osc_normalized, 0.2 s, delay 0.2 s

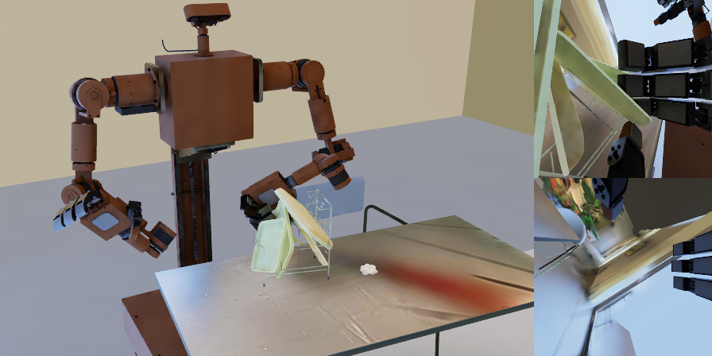R 321 -431 197, 93 0 -36, 1 100 2, 114, tips -129 -30 147, -227 -163 111, -203 -195 108, -176 -221 95. L 317 94 86, 90 -20 -39, -17 -98 11, 0, tips -138 69 118, -115 86 113, -70 88 98, -44 107 83. Camera 1903 -788 939, -83 45 -34, 48 88 0

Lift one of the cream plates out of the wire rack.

[0.000, 0.000, 0.000, 0.000, 0.000, 0.000, -1.00, 0.000, 0.000, 0.000, 0.000, 0.000, 0.000, 0.000, 0.000, 0.000, 0.000, 0.000, 0.000, 0.000, 0.000, 0.000, 0.000, 0.000, 0.000, 1.00, 0.000, 0.000, 0.000, 0.000, 0.000, 0.000, 0.000, 0.000, 0.000, 0.000, 0.000, 0.000]
